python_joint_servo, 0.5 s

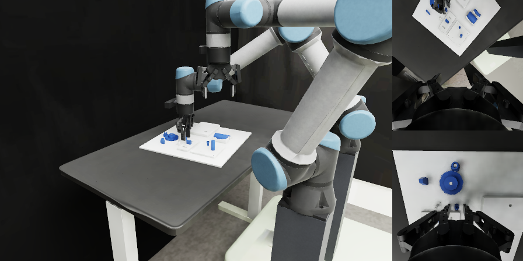R joints -161 -54 89 -126 -90 11, 588 99 30, 0 0 -100, 14 -99 0, 35. L joints -203 -116 117 -89 -90 19, 326 254 288, -4 1 -100, -67 -74 2, 85. Camera -154 1055 527, 54 -76 -37, -81 -58 0
right.servo_j([-2.803, -0.939, 1.560, -2.193, -1.569, 0.196])
right.gripper.move(0.035)
left.servo_j([-3.547, -2.018, 2.042, -1.554, -1.579, 0.328])
left.gripper.move(0.085)

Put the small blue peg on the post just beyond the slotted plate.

right.servo_j([-2.803, -0.938, 1.559, -2.192, -1.569, 0.196])
right.gripper.move(0.000)
